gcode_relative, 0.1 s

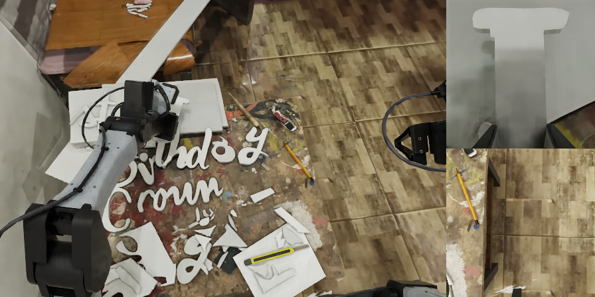R 277 -352 312, 48 1 -88, 0 -100 -1, 98. L 534 125 92, 53 -32 -79, -48 -88 3, 27. Camera 91 54 800, 43 -7 -90, -17 -99 0

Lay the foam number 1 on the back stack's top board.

T2 G91 G1 X5.6 Y8.8 Z-0.1 A0.0 B0.0 C1.5 S23.3
